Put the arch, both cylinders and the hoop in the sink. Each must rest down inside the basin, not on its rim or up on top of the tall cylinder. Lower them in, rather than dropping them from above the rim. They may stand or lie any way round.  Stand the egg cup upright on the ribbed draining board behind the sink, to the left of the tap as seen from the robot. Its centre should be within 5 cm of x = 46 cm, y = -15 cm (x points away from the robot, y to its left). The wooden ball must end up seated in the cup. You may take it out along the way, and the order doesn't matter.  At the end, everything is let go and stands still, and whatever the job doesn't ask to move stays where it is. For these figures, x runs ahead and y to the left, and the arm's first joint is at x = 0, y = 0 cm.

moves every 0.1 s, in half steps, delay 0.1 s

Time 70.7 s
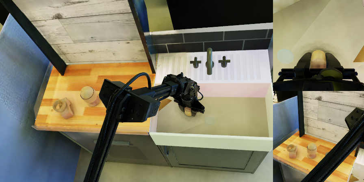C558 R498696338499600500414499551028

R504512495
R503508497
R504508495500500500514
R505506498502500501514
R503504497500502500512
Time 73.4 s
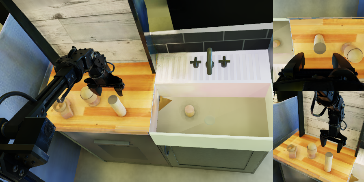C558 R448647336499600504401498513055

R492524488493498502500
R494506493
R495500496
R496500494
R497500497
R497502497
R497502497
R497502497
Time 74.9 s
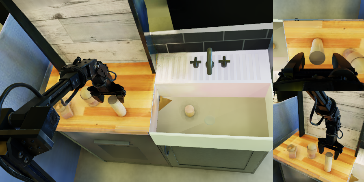C558 R447655335499600502401499512055

R501524498498500499460
R501510498498500499460
R500504500500500500460
R500502500500500500472
R502502501500502500472
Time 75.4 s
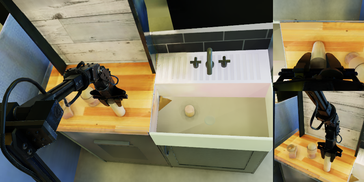C558 R446659334499600501401499512029

R502502501500500500472
R500484500
R500466500
R502454501
R502446505
R502462507
R502480507
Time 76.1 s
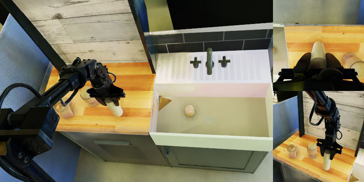C558 R446653333498600498401499512029

R500490504
R500492504
R501494503
R501492503
R501494503
R501496503
hold
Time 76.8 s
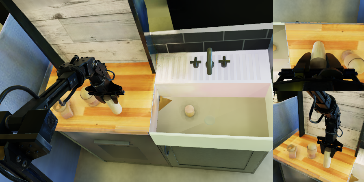C558 R446652334498600499401499512029

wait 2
R526504506500502500490
R551506511500504500490
R585506520500512500490
R614508520498520499490
R631510522498526499490
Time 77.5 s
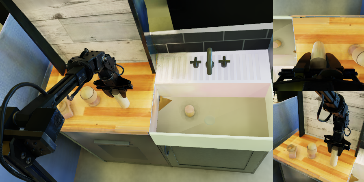C558 R455651337499600502401499514029

R633512521497530501490
R622524517497526501490
R608538514497520501490
R583572506495514502490
R565598503497508503490
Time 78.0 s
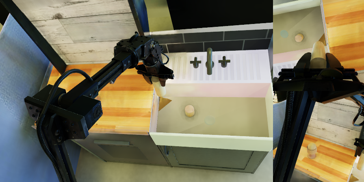C558 R481654344499600502405499532029

R540616500
R525622497
R511598494
R503576493
R501544496
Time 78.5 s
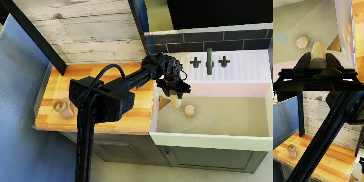C558 R489676345499600500406499534029

R503526499
R503516499
R502514501
R503510499
R503508499
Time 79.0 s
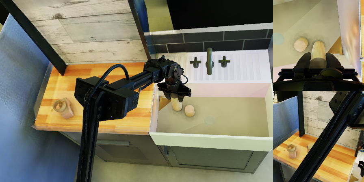C558 R489681344499600500406499534029

R503506499501500498528
R503506499501500498528
R503506499500500500523
R501506496500500500505
R503506499
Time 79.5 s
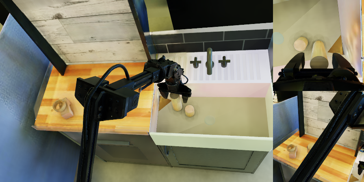C558 R489682345499600501406499534055

R501504498
hold
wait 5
R499474497
R499448497
R485418501
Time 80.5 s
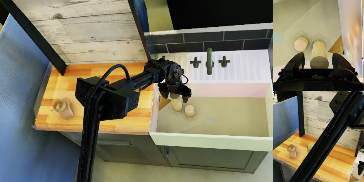C558 R489681345499600501406499534055

R470396506
R435404507503494499500
R409418508503488499500
R374438510500478500500
R356452511500472500500
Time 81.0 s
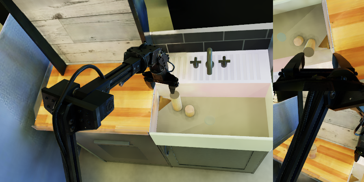C558 R479661344499600501406499533055

R348460510500468500500
R347462508500466500500
R350462507500466500500
R352462506502466501500
R367468507502472501500
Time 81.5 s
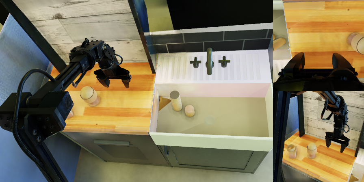C558 R447653347498600501401498512055

R379470509500476500500
R403488508500484500500
R420506502502488501500
R448524497500492500500
R466536500498494499500
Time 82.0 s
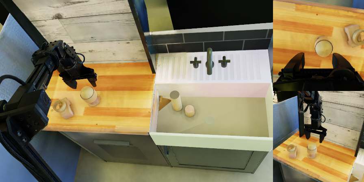C558 R426650347498600500400498501055

R481526499
R490510498
R494500500
R496498500
R496498500
R495496502
R496498500
